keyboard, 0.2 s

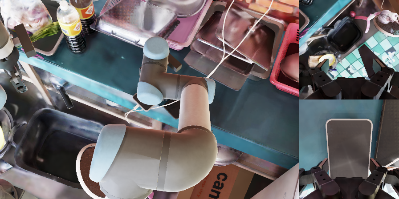R 19 1221 597, 0 100 0, 69 0 -73, 77. L -380 951 510, -1 100 -1, 45 0 -89, 85. Camera 1253, 0 91 42, 100 0 0

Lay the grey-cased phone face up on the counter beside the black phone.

R> d1 r1 x40
